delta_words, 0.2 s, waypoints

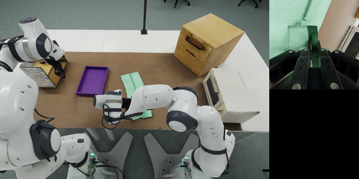R 15 953 520, 76 59 28, 45 -78 43, 12. L -442 668 571, 0 100 0, 36 0 -93, 34. Camera 1008, -1 83 56, 100 1 0

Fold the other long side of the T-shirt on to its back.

R left 3 up 13 away 6 tipaway 3 cw 1 open 22 L right 0 open 1
